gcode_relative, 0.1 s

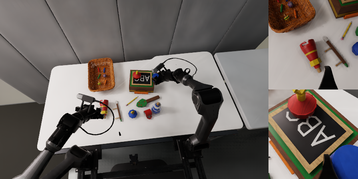R 454 -161 124, 51 44 -74, 65 -76 -1, 43. L 210 201 255, 56 -26 -78, -38 -92 3, 39. Camera -80 21 982, 47 -3 -88, -9 -100 -1

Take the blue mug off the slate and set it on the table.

T1 G91 G1 X-4.3 Y-20.9 Z-10.0 A-0.5 B0.6 C-8.8 S31.3
T2 G91 G1 X19.1 Y-16.3 Z-3.5 A1.0 B1.8 C-0.4 S38.5
